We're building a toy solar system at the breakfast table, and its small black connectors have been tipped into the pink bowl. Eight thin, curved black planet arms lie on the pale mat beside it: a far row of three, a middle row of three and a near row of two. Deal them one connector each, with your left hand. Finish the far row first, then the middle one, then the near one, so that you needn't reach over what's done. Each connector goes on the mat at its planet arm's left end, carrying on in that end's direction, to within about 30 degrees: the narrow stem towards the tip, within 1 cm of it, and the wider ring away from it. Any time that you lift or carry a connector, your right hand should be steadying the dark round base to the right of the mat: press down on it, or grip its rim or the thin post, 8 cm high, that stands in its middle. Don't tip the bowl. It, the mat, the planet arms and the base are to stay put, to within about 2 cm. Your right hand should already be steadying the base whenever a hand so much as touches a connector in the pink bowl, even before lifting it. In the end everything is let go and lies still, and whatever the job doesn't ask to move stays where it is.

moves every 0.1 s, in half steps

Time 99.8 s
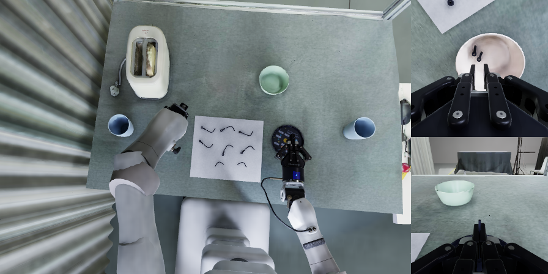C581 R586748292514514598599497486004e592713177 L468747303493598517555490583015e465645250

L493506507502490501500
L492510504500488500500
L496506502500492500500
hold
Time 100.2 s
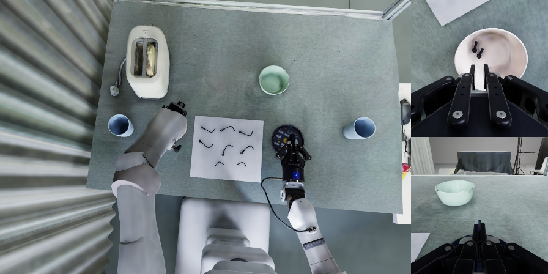C581 R586748292514514598599497486004e592713177 L467748303491598517549489586015e465647250

Le510496503
Le510496503
L502498504
hold
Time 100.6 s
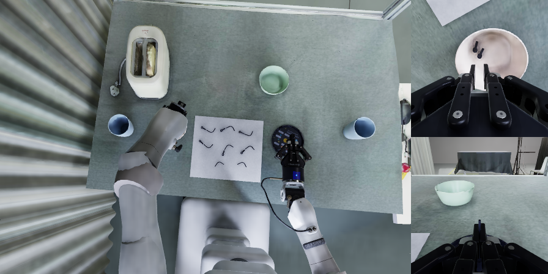C581 R586748292514514598599497486004e592713177 L467748303491598517549489586015e466647250

hold
hold
hold
hold
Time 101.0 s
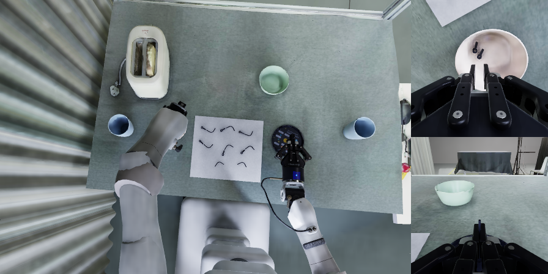C581 R586748292514514598599497486004e592713177 L467748303491598517549490586015e466648250

hold
hold
L498520503
L495536504
L495536497
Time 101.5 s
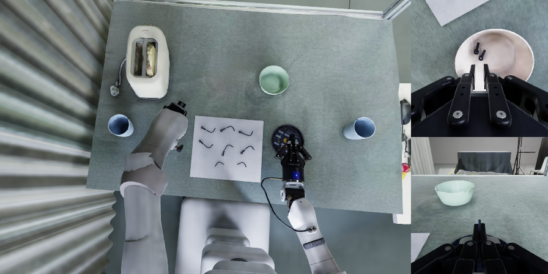C581 R586748292514514598599497486004e592713177 L467752304492598517549489586015e468652250

L497530498
L497526500
L496526499
L496518499
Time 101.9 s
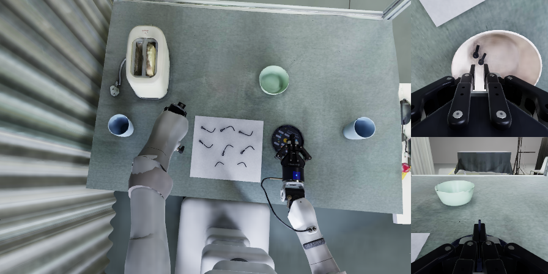C581 R586748292514514598599497486004e592713177 L466757305492598517549489586015e470658248

L497516498
L497514498
L497514498
L498510499
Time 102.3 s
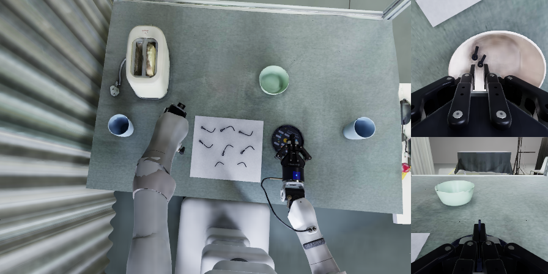C581 R586748292514514598599497486004e592713177 L466759305492598517549489586015e471662247

L498510499
L498510499
L498508496
L498506496
